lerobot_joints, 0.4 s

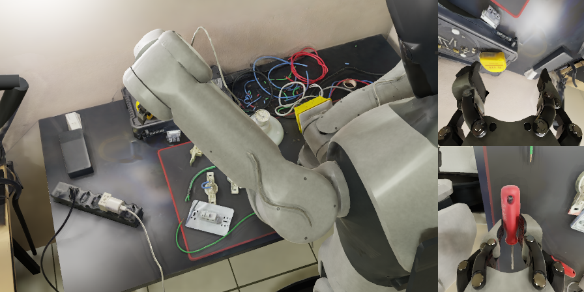R joints -10 -85 -14 -108 -16 15 70, 171 106 40, -9 21 -97, 100 5 -8, 24. L joints -53 -57 79 -90 97 -32 25, 488 393 169, 21 14 -97, -56 83 0, 84. Camera -300 470 1119, 54 -18 -82, -32 -95 0
{"right_j1.pos": -10.2, "right_j2.pos": -85.3, "right_j3.pos": -14.4, "right_j4.pos": -107.8, "right_j5.pos": -16.3, "right_j6.pos": 14.8, "right_j7.pos": 70.3, "right_grip.pos": 20, "left_j1.pos": -52.7, "left_j2.pos": -57.1, "left_j3.pos": 78.7, "left_j4.pos": -89.9, "left_j5.pos": 97.0, "left_j6.pos": -32.2, "left_j7.pos": 25.3, "left_grip.pos": 70}

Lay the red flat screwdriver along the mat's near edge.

{"right_j1.pos": -11.1, "right_j2.pos": -87.1, "right_j3.pos": -16.7, "right_j4.pos": -107.4, "right_j5.pos": -16.0, "right_j6.pos": 18.5, "right_j7.pos": 68.2, "right_grip.pos": 0, "left_j1.pos": -52.7, "left_j2.pos": -57.1, "left_j3.pos": 78.7, "left_j4.pos": -89.9, "left_j5.pos": 97.0, "left_j6.pos": -32.2, "left_j7.pos": 25.3, "left_grip.pos": 70}
